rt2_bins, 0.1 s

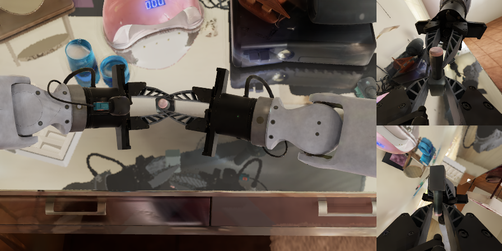R 430 66 160, 26 95 -15, -87 16 -47, 16. L 457 68 113, 29 -88 -38, -88 -9 -47, 27. Camera 0 4 870, 48 3 -88, 2 -100 -2

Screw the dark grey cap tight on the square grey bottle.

0 128 128 128 133 127 118 255 129 129 128 123 129 138 255
